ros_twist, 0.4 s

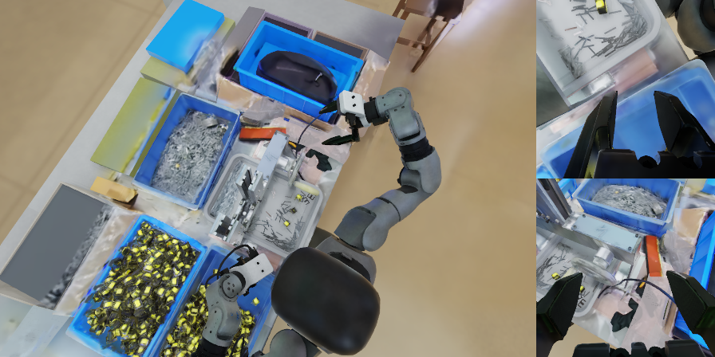R 173 -341 263, 68 43 -59, 52 -85 -3, 82. L 152 54 119, -21 -41 -89, -88 48 -2, 35. Camera 146 -6 853, 13 -23 -96, -86 -50 0

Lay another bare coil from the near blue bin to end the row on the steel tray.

right_twist: {linear: {x: 0.000, y: 0.000, z: 0.000}, angular: {x: 0.00, y: 0.00, z: 0.00}}
right_gripper: {position: 0.082}
left_twist: {linear: {x: 0.011, y: 0.049, z: 0.004}, angular: {x: 0.13, y: -0.04, z: -0.07}}
left_gripper: {position: 0.036}
